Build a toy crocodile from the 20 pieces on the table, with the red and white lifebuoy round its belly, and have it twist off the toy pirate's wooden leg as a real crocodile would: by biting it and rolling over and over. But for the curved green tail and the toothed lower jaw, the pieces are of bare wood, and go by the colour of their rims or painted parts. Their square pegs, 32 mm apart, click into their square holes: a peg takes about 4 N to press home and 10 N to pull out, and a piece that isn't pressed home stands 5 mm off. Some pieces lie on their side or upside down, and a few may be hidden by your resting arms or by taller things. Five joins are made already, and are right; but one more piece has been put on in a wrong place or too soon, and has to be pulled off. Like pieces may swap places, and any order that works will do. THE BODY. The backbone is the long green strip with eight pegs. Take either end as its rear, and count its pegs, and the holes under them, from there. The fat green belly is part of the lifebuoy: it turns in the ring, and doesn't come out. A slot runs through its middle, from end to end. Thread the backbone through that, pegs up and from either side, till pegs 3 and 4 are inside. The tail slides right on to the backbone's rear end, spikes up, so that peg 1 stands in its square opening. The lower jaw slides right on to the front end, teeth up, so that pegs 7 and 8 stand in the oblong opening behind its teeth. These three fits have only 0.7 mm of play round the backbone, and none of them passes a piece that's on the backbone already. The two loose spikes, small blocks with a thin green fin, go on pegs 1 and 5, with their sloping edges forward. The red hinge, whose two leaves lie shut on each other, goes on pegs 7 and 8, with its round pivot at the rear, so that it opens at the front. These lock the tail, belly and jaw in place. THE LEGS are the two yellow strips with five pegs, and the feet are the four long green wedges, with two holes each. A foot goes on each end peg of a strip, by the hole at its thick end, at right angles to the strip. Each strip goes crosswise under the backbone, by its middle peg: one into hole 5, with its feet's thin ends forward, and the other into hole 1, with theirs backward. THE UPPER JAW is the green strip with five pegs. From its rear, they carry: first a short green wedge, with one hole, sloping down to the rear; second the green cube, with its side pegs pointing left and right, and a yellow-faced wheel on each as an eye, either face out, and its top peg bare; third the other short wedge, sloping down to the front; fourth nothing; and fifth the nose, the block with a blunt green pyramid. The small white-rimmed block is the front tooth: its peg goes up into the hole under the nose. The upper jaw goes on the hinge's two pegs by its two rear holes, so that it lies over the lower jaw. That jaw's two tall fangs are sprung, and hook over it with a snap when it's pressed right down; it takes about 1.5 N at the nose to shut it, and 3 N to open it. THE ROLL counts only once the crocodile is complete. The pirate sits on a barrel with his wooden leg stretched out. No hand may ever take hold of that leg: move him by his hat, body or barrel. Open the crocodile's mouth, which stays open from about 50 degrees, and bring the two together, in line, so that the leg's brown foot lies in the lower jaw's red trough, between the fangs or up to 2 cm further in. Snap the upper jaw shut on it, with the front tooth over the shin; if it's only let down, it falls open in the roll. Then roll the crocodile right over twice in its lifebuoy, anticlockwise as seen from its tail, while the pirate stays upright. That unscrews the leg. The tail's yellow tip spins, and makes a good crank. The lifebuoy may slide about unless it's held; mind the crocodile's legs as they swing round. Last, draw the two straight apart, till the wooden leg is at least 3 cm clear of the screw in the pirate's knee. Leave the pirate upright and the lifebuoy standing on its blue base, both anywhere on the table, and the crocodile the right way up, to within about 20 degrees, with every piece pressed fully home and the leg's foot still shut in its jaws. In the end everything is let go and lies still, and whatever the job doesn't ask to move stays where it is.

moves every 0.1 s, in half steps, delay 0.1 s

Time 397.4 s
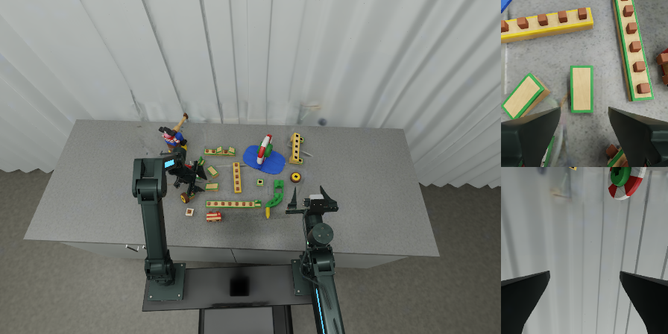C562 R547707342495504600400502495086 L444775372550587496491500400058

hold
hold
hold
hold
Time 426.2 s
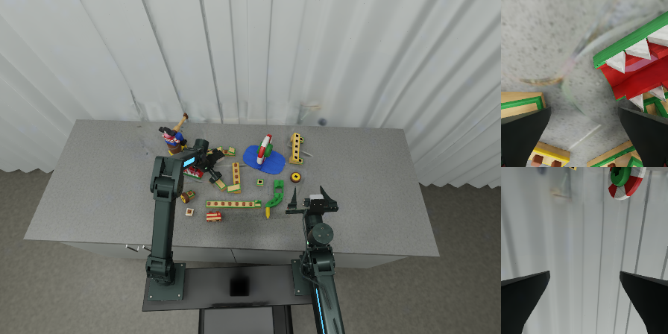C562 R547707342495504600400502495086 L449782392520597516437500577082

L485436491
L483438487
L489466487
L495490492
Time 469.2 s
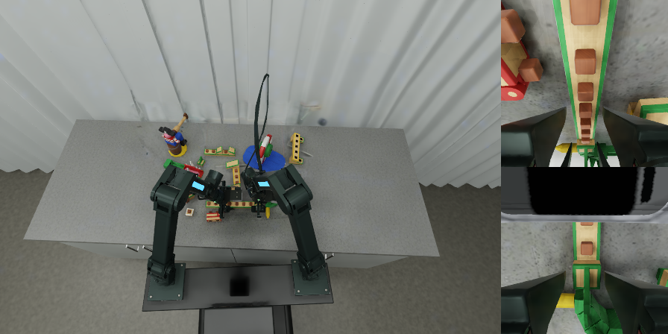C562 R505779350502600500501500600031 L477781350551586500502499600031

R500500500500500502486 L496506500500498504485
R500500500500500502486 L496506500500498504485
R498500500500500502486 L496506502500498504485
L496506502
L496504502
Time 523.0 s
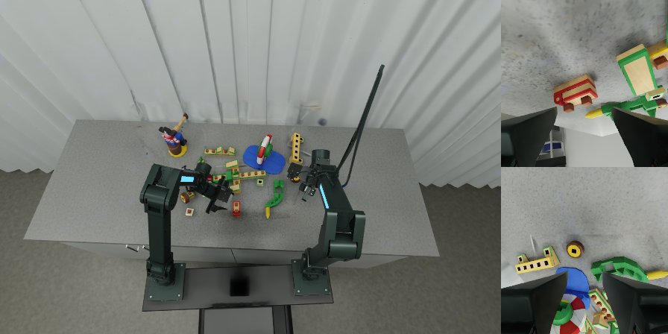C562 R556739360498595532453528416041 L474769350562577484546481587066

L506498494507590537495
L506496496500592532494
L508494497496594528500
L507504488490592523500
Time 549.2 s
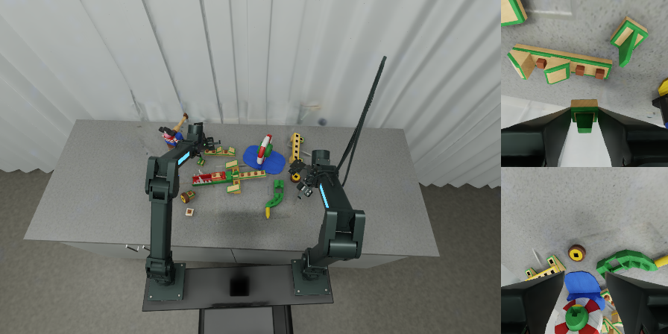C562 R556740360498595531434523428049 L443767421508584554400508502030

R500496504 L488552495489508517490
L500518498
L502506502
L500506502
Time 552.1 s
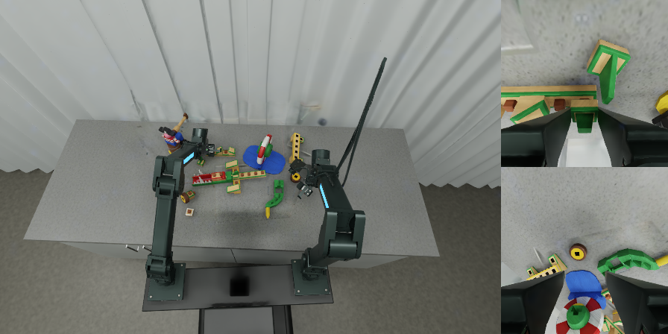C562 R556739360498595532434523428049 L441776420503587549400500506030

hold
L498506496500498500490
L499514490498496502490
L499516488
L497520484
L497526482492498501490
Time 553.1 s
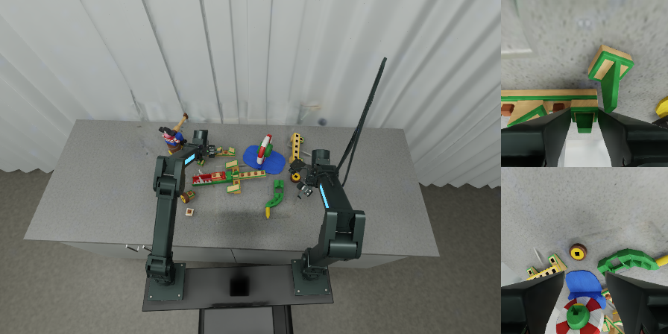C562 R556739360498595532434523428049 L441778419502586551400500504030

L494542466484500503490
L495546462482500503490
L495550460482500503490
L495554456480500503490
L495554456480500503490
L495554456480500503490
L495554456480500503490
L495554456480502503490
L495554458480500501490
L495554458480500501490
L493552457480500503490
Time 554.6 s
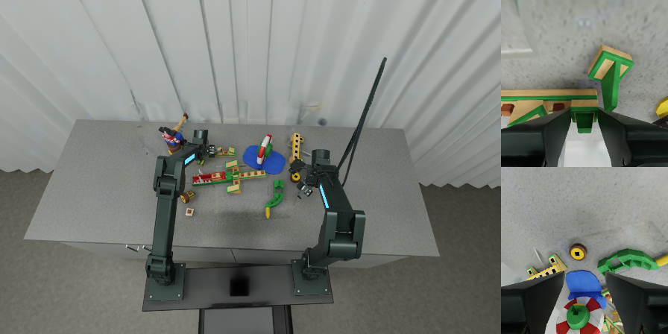C562 R556739360498595532434523428049 L441778419501587550400500504030

L493554457480500503490
L495554458480502503490
L497512482492500501490
L500472506504500498490
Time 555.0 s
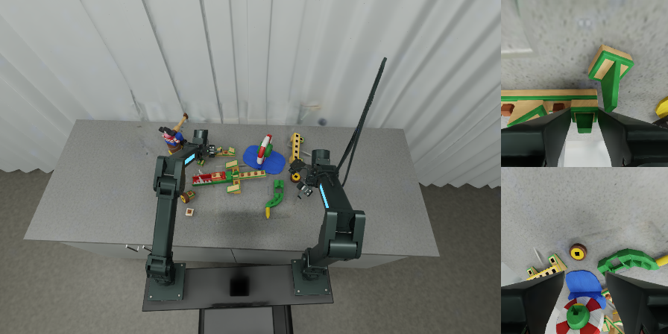C562 R556739360498595532434523428049 L441778419501587550400500504030

L498432496
L497392488
L492364467504502498490
L488366443504504500490
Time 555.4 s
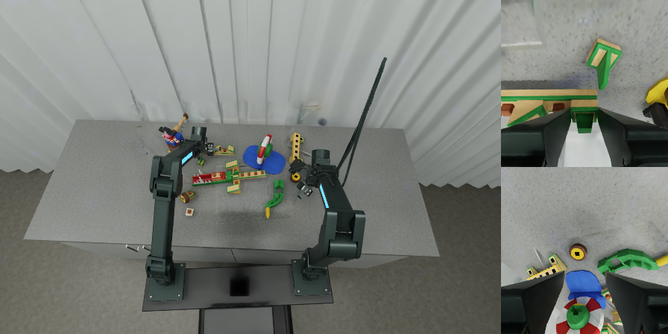C562 R556739360498595532434523428049 L440767417501587550400500504030

L481406400498506500490
L479434380498506500490
L478460368500508500490
L477468370504508498490
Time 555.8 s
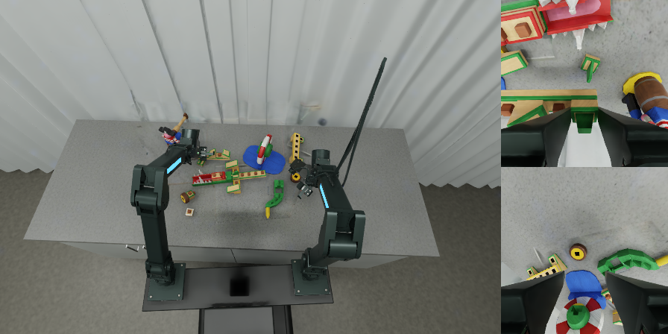C562 R556739360498595532434523428049 L436750393502588547400499506030

L479476372506508498490
L477482372506508498490
L479494372506508498490
L477504372506508498490
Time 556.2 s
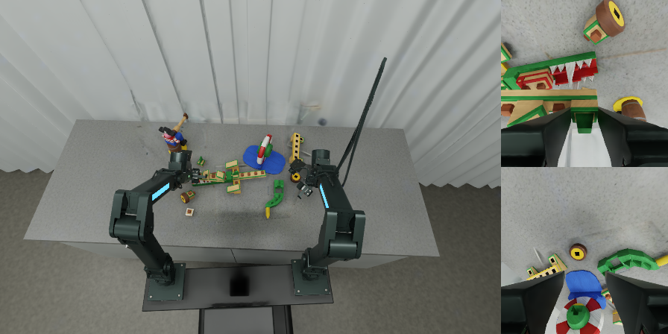C562 R556739360498595532434523428049 L432749369504588548400499510030

L481530382506508498490
L482552392506508498490
L488576423506506498490
L494586451508506499490
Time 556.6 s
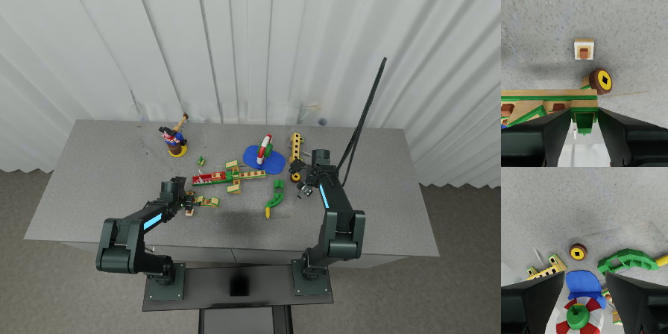C562 R556739360498595532434523428049 L427760342506589546401500513030

L499558490510504499490
L501528510510504499490
L504500524512502499490
L503496512508502499490
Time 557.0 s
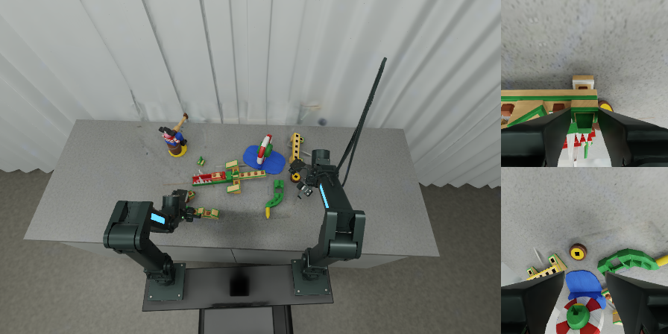C562 R556739360498595532434523428049 L426770340506588548401499514030

L503492508
L504494504
L504494504
L504494504
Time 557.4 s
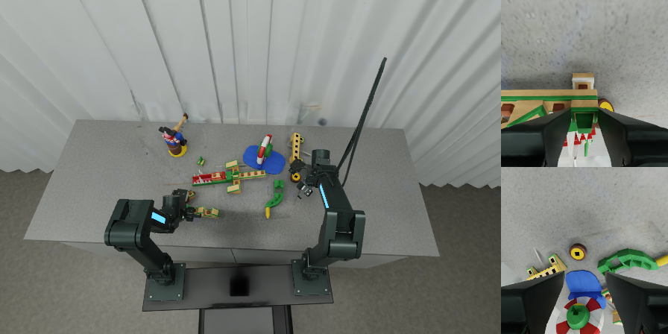C562 R556739360498595532434523428049 L426770340506587549401499514030

L502494504
L502496502
hold
hold
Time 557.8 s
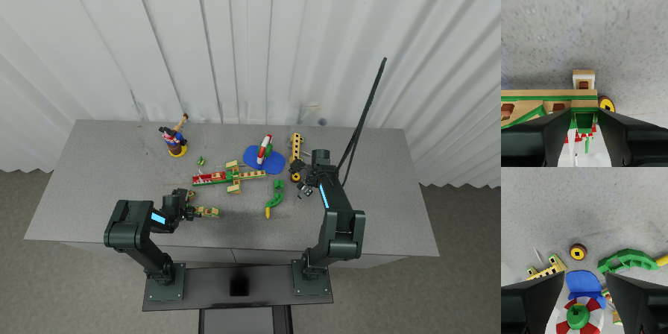C562 R556739360498595532434523428049 L427769341507587550401500515030

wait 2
L500504498500500498490
L500508494502502496490
L500512496
L500512500
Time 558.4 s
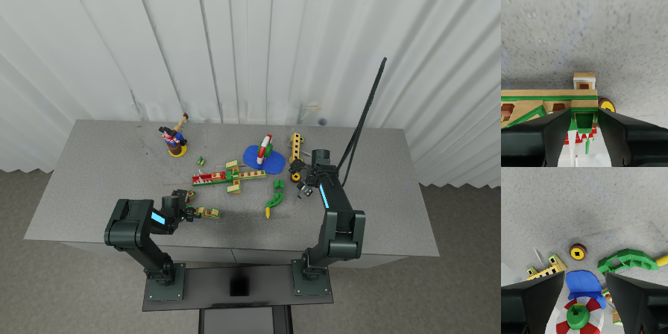C562 R556739360498595532434523428049 L427770340508586550401501515030

L500506504
L500504502
L500504500
L500506500
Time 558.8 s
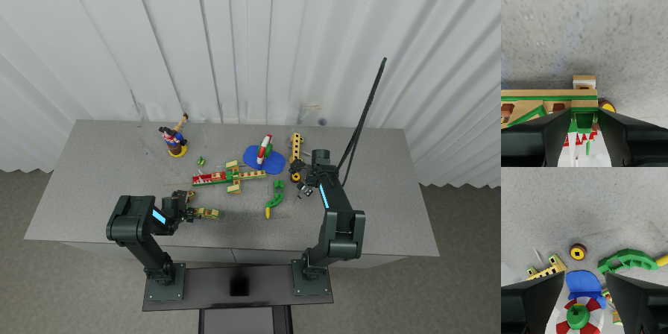C562 R556739360498595532434523428049 L427771340509586551401501516030

L500506500
L500508498
L500506498
hold
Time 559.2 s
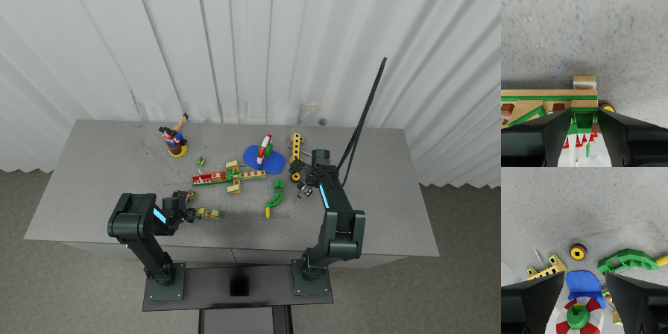C562 R556739360498595532434523428049 L427772340509586550401501516031

hold
hold
L500506498496500502490
L500512496
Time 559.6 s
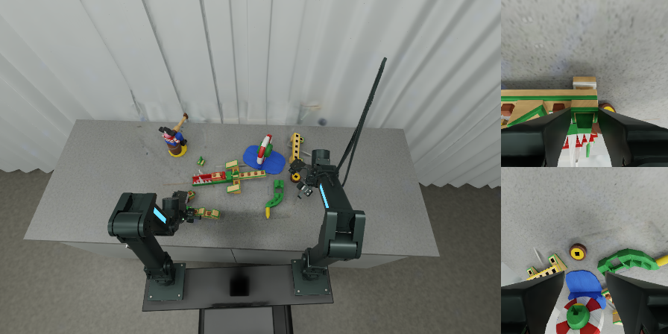C562 R556739360498595532434523428049 L427773340509586550401501516031

L499516492494500502490
L499520486494498502490
L499516486494498502490
L497514482492498501490
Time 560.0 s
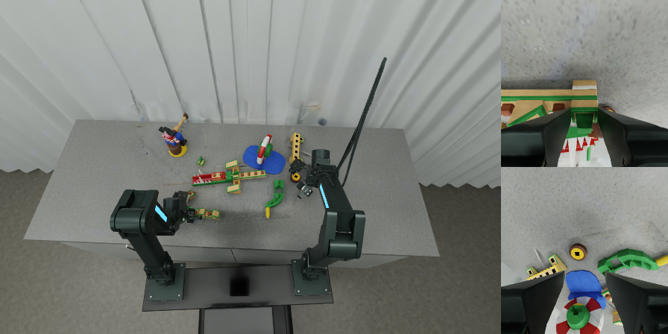C562 R556739360498595532434523428049 L427774340509586550401501516031

L498518478488498501490
L496520474486498501490
L496522472486498501490
L496524470486498501490
L500500500500500500490
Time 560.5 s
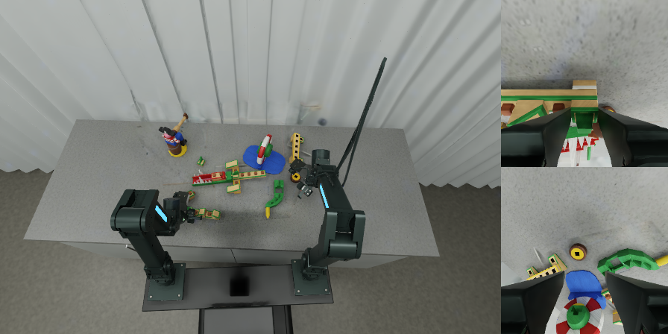C562 R556739360498595532434523428049 L427774340509586551401501516031

hold
L500504496
L500506494
L503504492500500506490
L505504492501500514490
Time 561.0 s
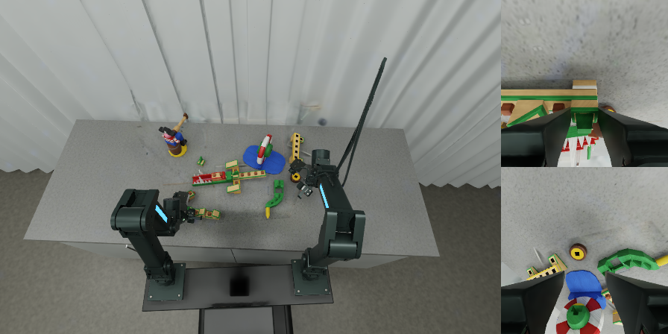C562 R556739360498595532434523428049 L427774340509585551401500516031

L505504492501498518490
L505504492499498516490
L503504492497498510514
L499504492498498504511
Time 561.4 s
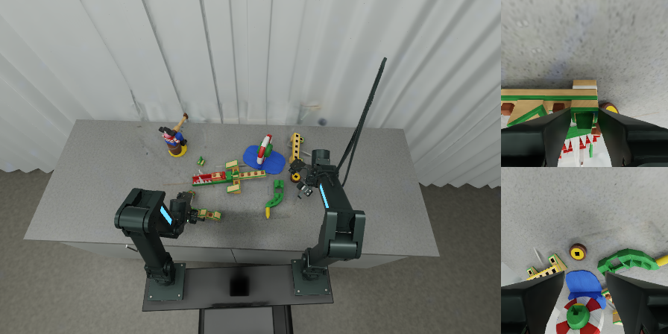C562 R556739360498595532434523428049 L428774340500585553402490517032

L499504492496498502508
L496504494
L496504496
L498502498
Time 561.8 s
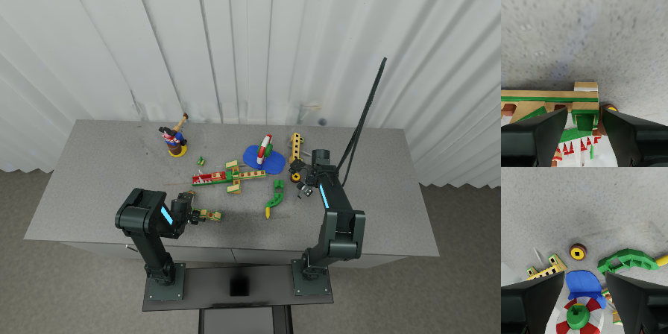C562 R556739360498595532434523428049 L428774339500585552402490517041

hold
hold
hold
hold
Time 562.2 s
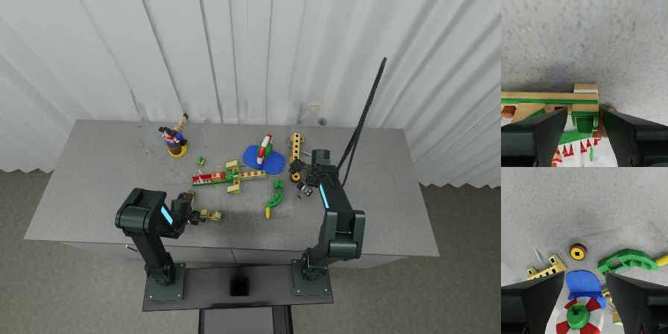C562 R556739360498595532434523428049 L428774339500586551402490517041

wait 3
R495516512500514502505 L500492500504500500500
R492532523498528506505 L500482500
R487552541495562514511 L499468486
R484562551495590520509 L500460474
R484564553496606522512 L484458469504516494507
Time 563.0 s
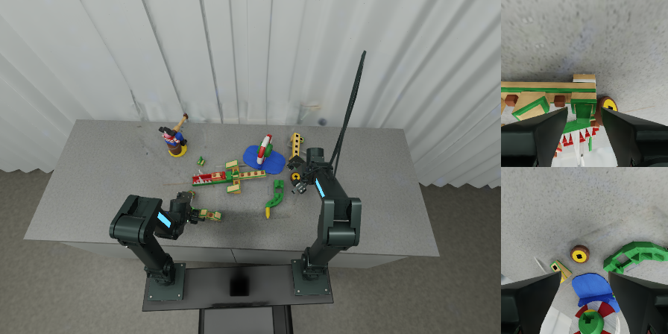C562 R553748366502596529414516451062 L428768338500584555402489516041

R488560549497612520508 L472456474511532487507
R488560549501614518512 L466478496517546483509
R489564547501614516508 L471498516521556482505
R493574546503608514505 L472506530525558482507
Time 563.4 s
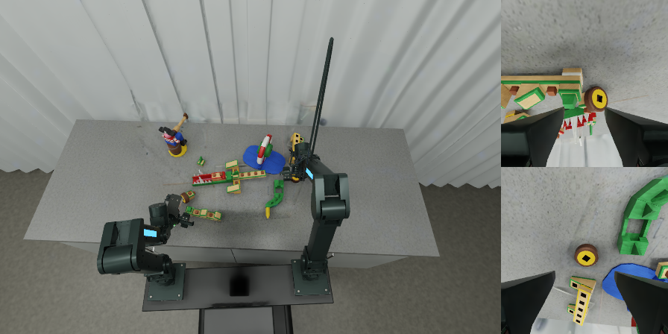C562 R549759376508597524401504516076 L420765336518579558405498533051

R497582546505600510500 L475500540532560480505
R506568531504564504500 L477504538532560480508
R509550515502530500500 L478510532530560478506
R512524505500510496500 L489520535528556478500
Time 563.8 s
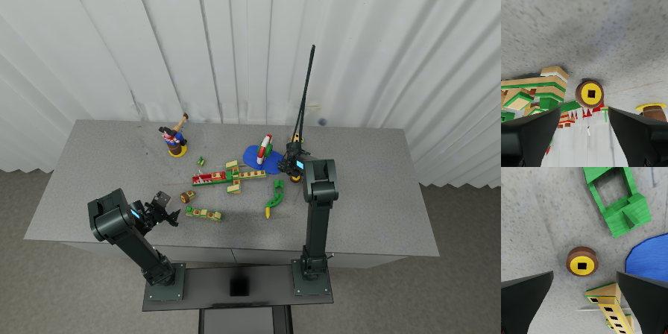C562 R548771382512597521417499555077 L412767345547565560421500561060

R510512501500504496500 L499528540526554476500
R510506499 L518524529517534483500
R510506497 L529514516509516489500
R508506495 L528502506505506492500
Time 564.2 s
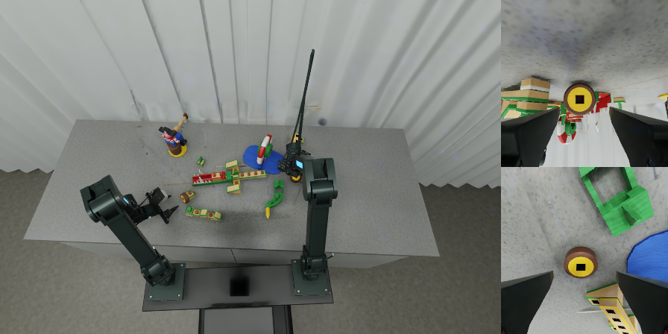C562 R548772383512597522417498556077 L413773352564555553437499578061

R508506495 L514498503502502494500
R506506496 L506494498502500494500
R504504496 L508496497500500494500
R504502498 L508496497500500494500
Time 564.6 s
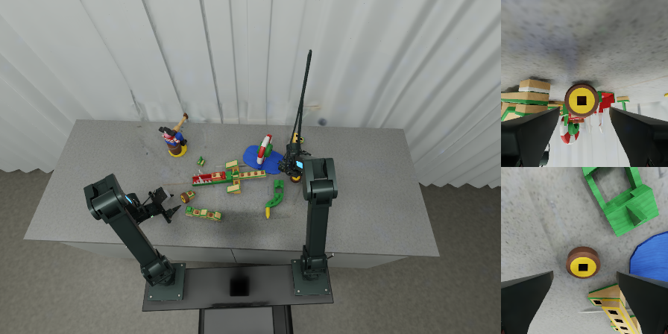C562 R549773382514597521417500556077 L413773352564555553437498578061

L506496496500500494500
L506496496
L504498498
hold
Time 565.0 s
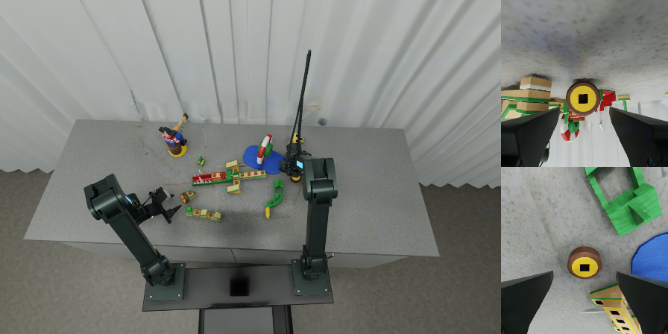C562 R549773382514597521418500557077 L414772352566553554437499578061

hold
hold
R502512502500498500500 L508506505
R504522504500494500500 L515512511
R506528506 L521514516
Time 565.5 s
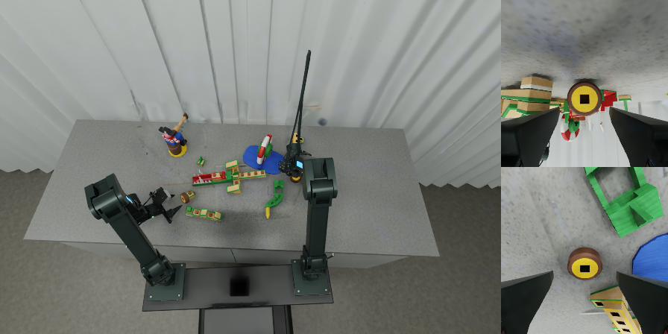C562 R550775382514597521417500556077 L416773353566552553437500578061

R503526508 L517514517
R499522508 L513514515
R499516510 L507514513
R499514510 L505512512
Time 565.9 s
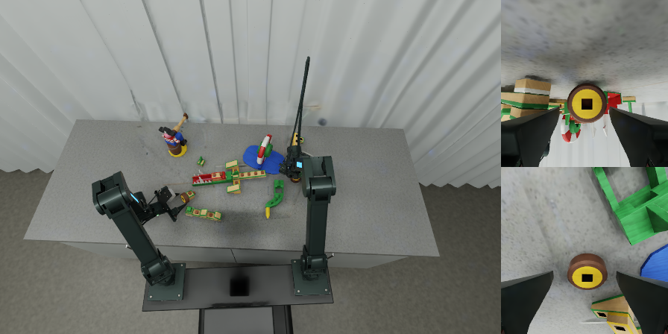C562 R551779383515597521417501555077 L419775355567552553438500578061

R499514508 L505512512
R500514506 L505512512
R498510506 L503510510
R498506506 L499508508
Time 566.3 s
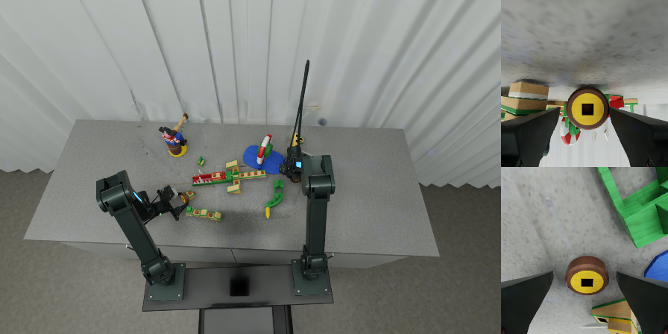C562 R551782384515597521417501555077 L421777356567552553438500578061

R498504506 L498506506
R498504504502498502460 L498506504500498502474
R496502504502498502460 L496504504500498502474
R496500502500500502472 L496504504500500502484
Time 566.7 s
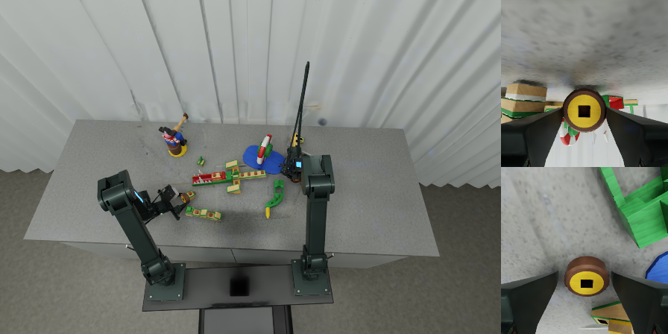C562 R551782384515597521417500555051 L422777357567551554437501578051

R496500502500500502485 L496504504500500504485
R496502500500498502485 L496504502500498504485
R496502500500498502486 L496504502
L496504502
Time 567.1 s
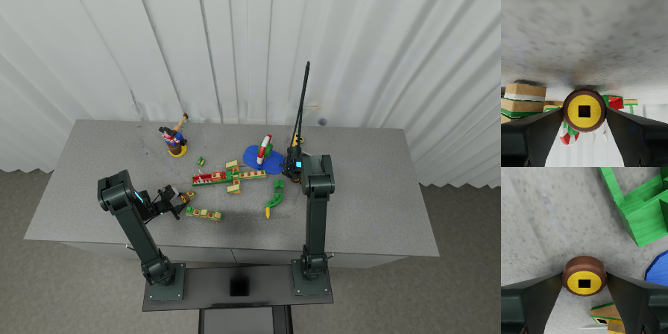C562 R551782384515597521417500555051 L422777357567551554437500578051

L496504502
L496504502
L498504502
hold
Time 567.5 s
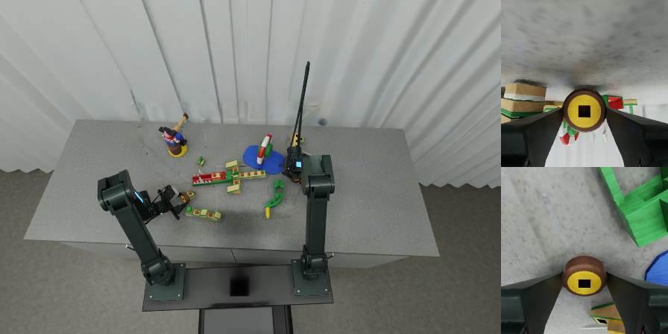C562 R551782384515597521417500555051 L422777357567551554437501578051

hold
hold
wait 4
R498490500 L498494498
R498482500 L498484498
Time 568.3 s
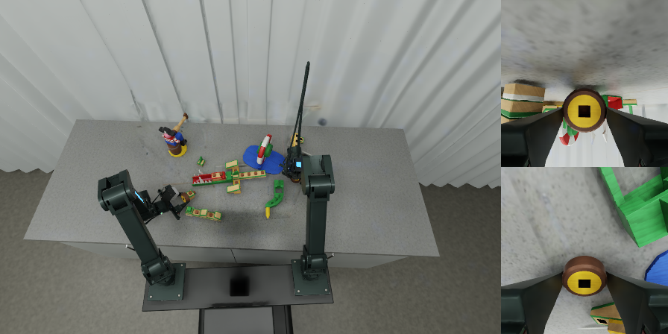C562 R551782384515597521417500555051 L421777357566552554437500578051

R486440499513514517490 L512456503500506500490
R482402499524528532490 L529430508504516496490
R464390503534544553490 L563412519511532493490
R450404502537552567490 L584412524511542493490
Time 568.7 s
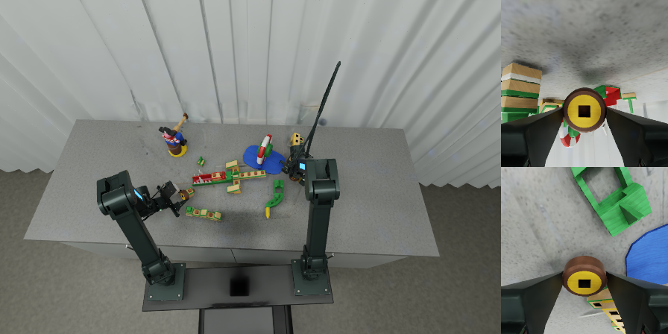C562 R547769384499595532426478564051 L424769360566556550442496581051

R434426495531550576490 L602410528515552491490
R430432499528546582490 L608410528517558491490
R430434503522540588490 L614408528519564487490
R429434505515534591490 L618406529519570485490
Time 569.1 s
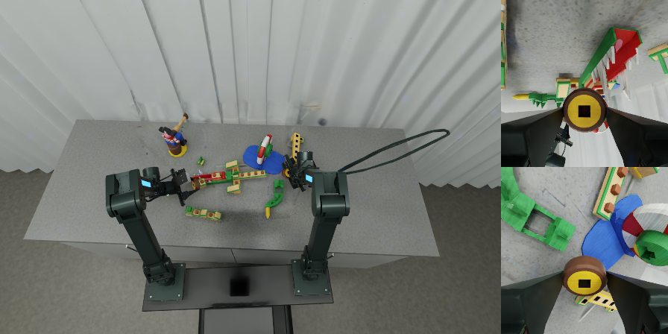C562 R533758380466579550468440573051 L441755368578555530473486595051

R428432503507524593490 L618406527519568483490
R426432501501516594490 L619408523515566481490
R420430498493504594490 L611410520513554481490
R418430496487494593490 L605412520510544479490
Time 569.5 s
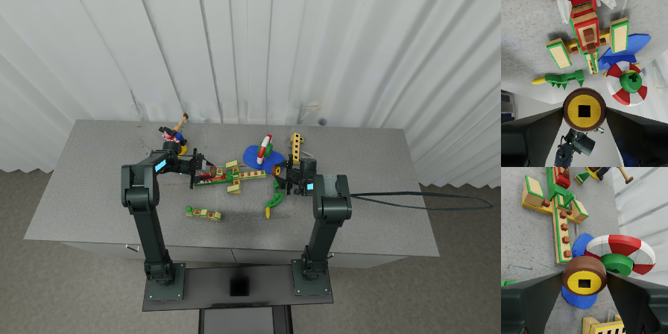C562 R519748379433549556515435575051 L462741376586551502513473595051

R407428489477480589490 L575430514503528480490
R397426484474470584490 L552448506499516482490
R385444486471464568490 L524466498495506486490
R383464485472464552490 L514474497495502486490
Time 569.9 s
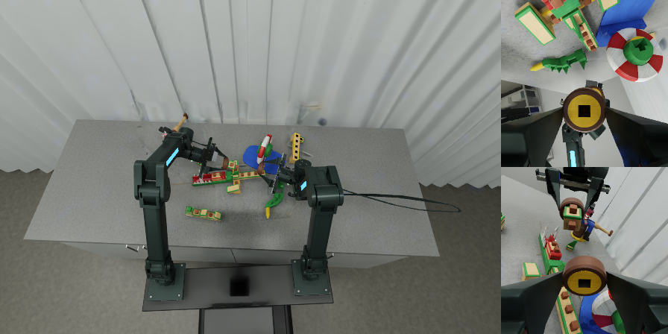C562 R500738377408515537529461587051 L471734379587549492525470592051

R412476496482476531490 L510478497495500486490
R446480502489490513490 L508480497495500486490
R479484509 L508478497497500486490
R493494508 L508478499497500486490
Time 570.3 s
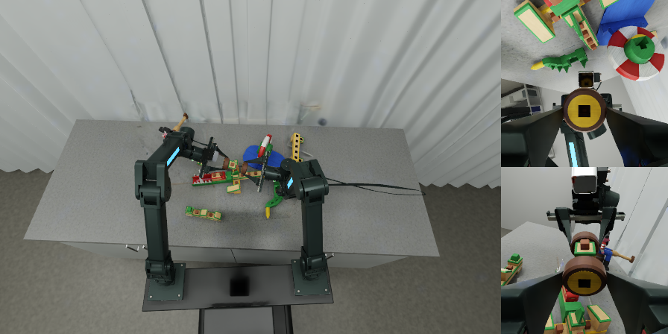C562 R487735375403506524522471593051 L472734379587548491525470592051

R501494508 L508482499497500488490
R501494508 L504488500498500494490
R502494506 L502494500
R502494506
